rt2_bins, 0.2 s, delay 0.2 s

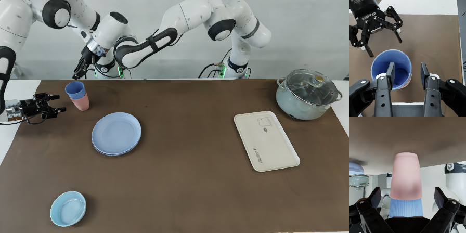R 384 -528 82, -52 77 -37, -83 -56 0, 88. L 304 -449 188, 15 -68 -71, -99 -11 -9, 42. Camera 1048 -40 878, -59 4 -81, 3 100 3

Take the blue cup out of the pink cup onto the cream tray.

0 119 141 122 128 128 128 0 129 123 116 128 128 128 134
